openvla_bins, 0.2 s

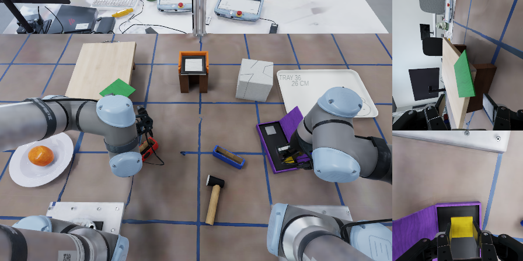R 316 91 701, 1 49 87, -98 16 -8, 35. L -283 -92 723, -37 -58 73, 14 74 66, 62. Camera 725, -1 -49 -87

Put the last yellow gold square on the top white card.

128 119 127 128 128 128 0 128 128 128 128 128 128 193
